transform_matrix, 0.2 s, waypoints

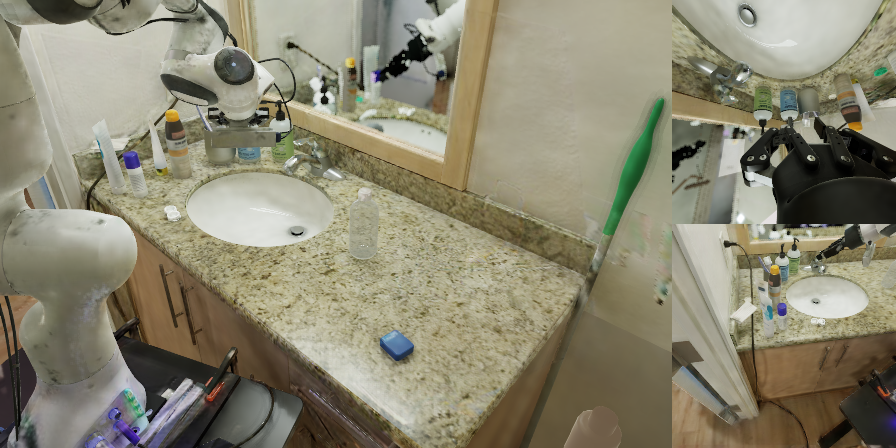R 644 90 188, 64 43 -64, -51 86 6, 44. Camera -312 -538 650, 77 30 -56, 36 -93 0
matrix: -0.575 -0.509 0.640 0.644 -0.286 0.858 0.426 0.090 -0.766 0.062 -0.639 0.188; gripper: 0.044

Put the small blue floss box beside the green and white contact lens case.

matrix: -0.635 -0.452 0.626 0.619 -0.265 0.889 0.373 0.056 -0.725 0.071 -0.685 0.186; gripper: 0.051
